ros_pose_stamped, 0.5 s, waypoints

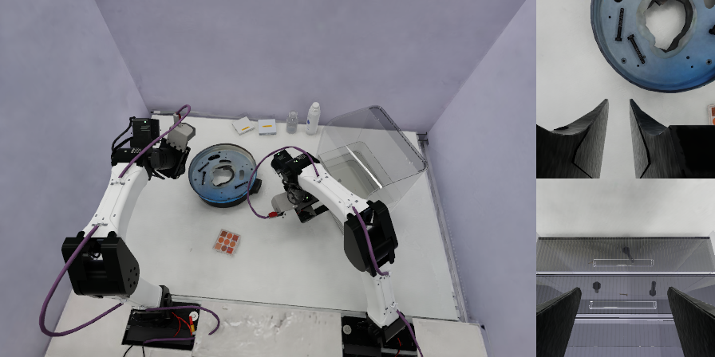R 370 -134 96, 15 -31 -94, 89 45 -1, 86. L 393 308 180, 60 -22 -77, -43 -90 -8, 20. Camera -83 4 943, 52 4 -86, 8 -100 1
right_pose: {position: {x: 0.3703, y: -0.1344, z: 0.0959}, orientation: {x: 0.515, y: 0.839, z: -0.094, w: 0.147}}
right_gripper: {position: 0.0862}
left_pose: {position: {x: 0.3934, y: 0.3079, z: 0.1804}, orientation: {x: 0.914, y: -0.224, z: 0.337, w: 0.037}}
left_gripper: {position: 0.0203}

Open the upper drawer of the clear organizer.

right_pose: {position: {x: 0.3695, y: -0.1336, z: 0.1012}, orientation: {x: 0.516, y: 0.839, z: -0.090, w: 0.148}}
left_pose: {position: {x: 0.2664, y: 0.3584, z: 0.2726}, orientation: {x: 0.819, y: -0.139, z: 0.550, w: 0.086}}
left_gripper: {position: 0.0294}
